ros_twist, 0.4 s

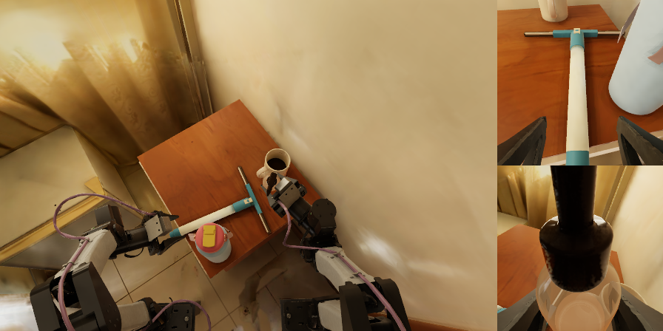R 349 -100 172, 76 63 -13, 64 -73 25, 48. L 244 175 81, 32 -82 -47, -93 -37 2, 59. Camera 78 -18 927, 39 -2 -92, -3 -100 2

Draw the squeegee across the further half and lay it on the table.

right_twist: {linear: {x: 0.006, y: -0.059, z: -0.103}, angular: {x: 0.07, y: 0.31, z: -0.19}}
right_gripper: {position: 0.005}
left_twist: {linear: {x: 0.002, y: -0.002, z: -0.013}, angular: {x: 0.01, y: 0.00, z: 0.01}}
left_gripper: {position: 0.058}
